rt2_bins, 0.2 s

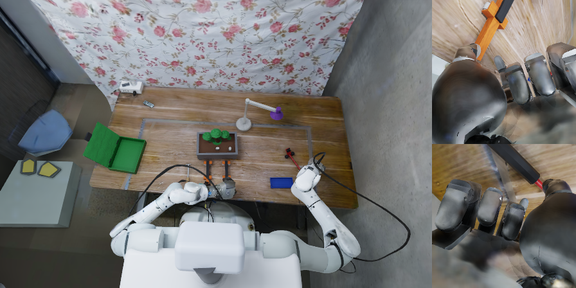R 458 -478 55, 23 22 -95, -51 86 8, 32, tips 30 -137 246, 30 -179 245, 29 -143 144, 51 -139 138, 63 -149 117. L 339 -53 50, 59 2 -81, 14 -99 8, 30, tips -44 149 229, -42 188 229, -14 157 133, 6 159 130, 24 168 117. Camera -83 -30 1392, 45 3 -89, 4 -100 -1

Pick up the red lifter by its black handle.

0 125 125 125 129 127 124 162 128 128 128 128 128 128 128 128 128 128 128 128 128 128 128 128 128 128 128 128 128 168 128 128 128 128 128 128 128 128 128 128 128 128 128 128 128
